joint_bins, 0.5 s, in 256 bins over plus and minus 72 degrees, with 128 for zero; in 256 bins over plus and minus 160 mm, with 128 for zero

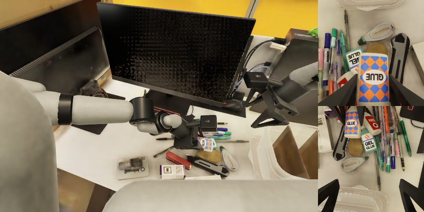R joints -68 95 -72 -131 29 20 -55, 363 -212 192, 5 43 -90, 99 -12 0, 78. L joints -56 45 -85 -120 24 18 -24, 337 -79 78, -5 -71 -70, -97 19 -13, 41. Torso joints 560. Base. Camera 61 60 538, 69 0 -72, 0 -100 0

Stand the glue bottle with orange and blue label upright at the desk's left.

128 128 128 128 128 128 128 222 120 131 128 122 133 142 125 96 128 128 128 128
